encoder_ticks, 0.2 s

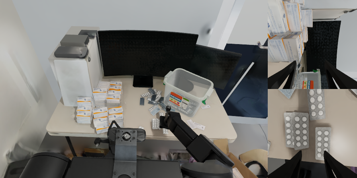R joints -34 28 47 -80 -56 -34 66, 490 -201 39, 25 16 -96, -3 -98 -17, 43. L joints -6 -3 -29 106 90 12 40, 403 99 160, 98 19 -4, 4 -2 100, 56. Camera -124 -22 945, 73 2 -69, 4 -100 1
1667,2372,2579,1135,1408,1661,2803,43,1984,2009,1715,3259,3077,2188,2508,56

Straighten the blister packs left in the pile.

1667,2361,2525,1166,1340,1715,2775,44,1984,2009,1715,3259,3077,2188,2508,57
